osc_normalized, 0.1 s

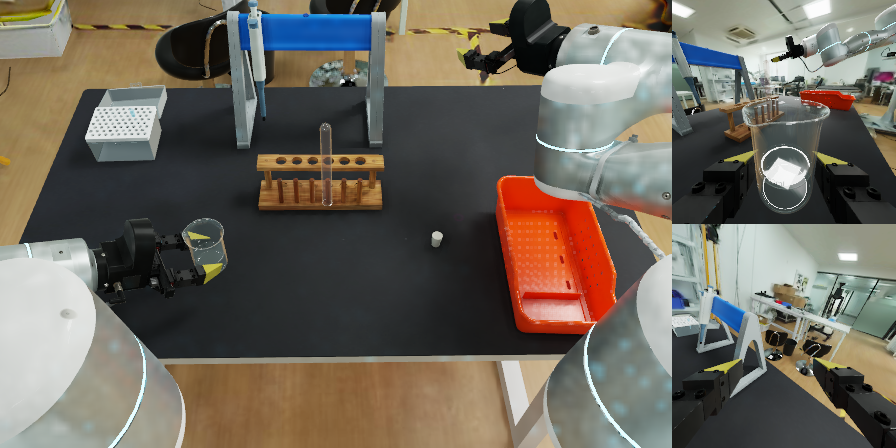R 943 -247 267, 75 56 -35, 64 -75 17, 85. L 619 226 79, 41 -84 -36, -90 -44 0, 55. Camera 55 23 852, 63 -1 -78, -2 -100 0

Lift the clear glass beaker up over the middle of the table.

[0.000, 0.000, 0.000, 0.000, 0.000, 0.000, -1.00, 0.001, -0.119, 0.075, 0.000, 0.000, 0.000, 0.67]
